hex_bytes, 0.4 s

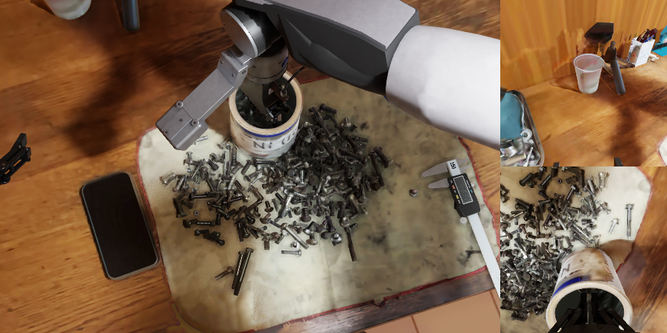R 12 954 369, 1 100 0, -61 0 80, 5. L -334 929 313, 11 58 81, 99 -1 -13, 70. Camera 1056, 0 96 29, 100 0 0

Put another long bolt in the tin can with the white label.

7C47FC888800800800FFF800800800800800800000
